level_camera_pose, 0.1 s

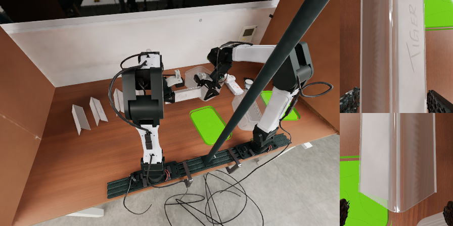R 179 533 559, -48 86 -15, -28 1 96, 89. L 6 513 507, 44 89 12, 27 -1 -96, 61. Camera 667, 0 79 61, 100 0 0
R545633390452586485472501596089 L502628377544589512527499404061

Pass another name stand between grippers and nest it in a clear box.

R538633387452586484472501596089 L502628377544589512527499404057
